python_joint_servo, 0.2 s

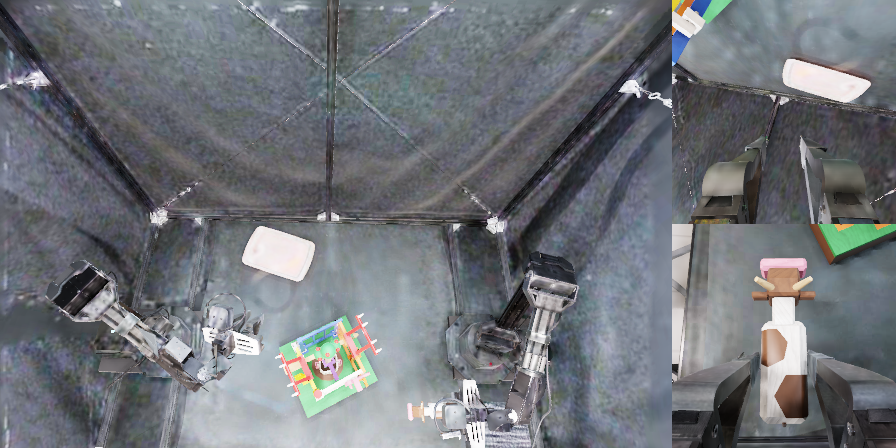R joints 77 -25 52 -36 63 90, -179 -311 126, 5 52 -85, 100 3 7, 36. L joints -32 -17 38 57 85 -131, 34 184 232, 75 -36 -55, 23 93 -28, 30. Camera -197 -1 1249, 44 -2 -90, 2 -100 3
right.servo_j([1.343, -0.439, 0.899, -0.630, 1.096, 1.565])
right.gripper.move(0.036)
left.servo_j([-0.561, -0.301, 0.656, 0.990, 1.490, -2.289])
left.gripper.move(0.030)

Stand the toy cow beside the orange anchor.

right.servo_j([1.247, -0.470, 0.898, -0.593, 1.085, 1.440])
right.gripper.move(0.000)
